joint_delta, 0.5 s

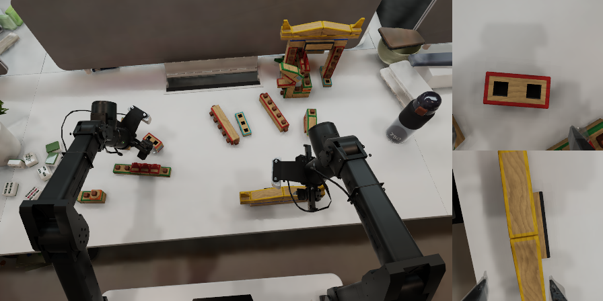R joints 6 93 83 -73 -15 -76, 307 -227 145, 7 26 -96, 99 -13 4, 44. L joints -3 123 105 -47 16 31, 511 230 84, 36 -30 -88, -61 -79 2, 80. Camera 39 -28 903, 46 -1 -89, -7 -100 -2

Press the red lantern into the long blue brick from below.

R500500500500500501501 L497514509516517532501
